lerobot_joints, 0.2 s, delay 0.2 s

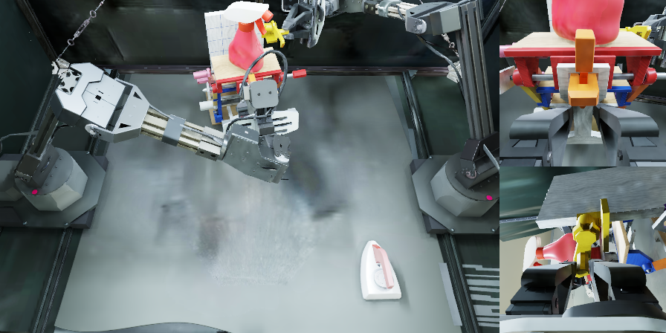R joints -61 41 -19 89 104 -16, 300 -61 249, -68 72 8, -14 -2 -99, 12. L joints -8 38 -16 68 104 -117, 131 16 196, 94 22 -24, 23 -97 0, 19. Camera -428 0 810, 54 2 -84, 2 -100 -1
{"right_j1.pos": -61.5, "right_j2.pos": 41.3, "right_j3.pos": -19.0, "right_j4.pos": 89.0, "right_j5.pos": 104.5, "right_j6.pos": -15.9, "right_grip.pos": 20, "left_j1.pos": -7.8, "left_j2.pos": 37.8, "left_j3.pos": -16.3, "left_j4.pos": 68.0, "left_j5.pos": 103.7, "left_j6.pos": -116.9, "left_grip.pos": 31}

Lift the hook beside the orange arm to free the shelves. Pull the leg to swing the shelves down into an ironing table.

{"right_j1.pos": -61.5, "right_j2.pos": 38.9, "right_j3.pos": -20.1, "right_j4.pos": 81.5, "right_j5.pos": 101.4, "right_j6.pos": -27.5, "right_grip.pos": 0, "left_j1.pos": -11.0, "left_j2.pos": 42.8, "left_j3.pos": -20.2, "left_j4.pos": 66.1, "left_j5.pos": 106.0, "left_j6.pos": -119.0, "left_grip.pos": 0}
